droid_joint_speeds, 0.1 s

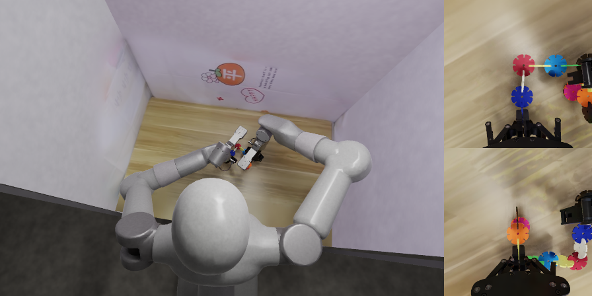R joints 92 31 -129 -83 16 -16 55, 375 -146 58, -21 14 -97, 55 83 0, 1. L joints -43 15 70 -93 -109 54 71, 388 -38 58, 27 -16 -95, -55 -84 -1, 1. Camera 18 -10 1261, 32 1 -95, 3 -100 0

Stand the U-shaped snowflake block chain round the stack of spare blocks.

[0.01, -0.03, -0.05, 0.10, -0.34, -0.58, -0.02, 1.00, -0.16, -0.14, 0.43, -0.11, -0.27, -1.07, 0.50, 1.00]
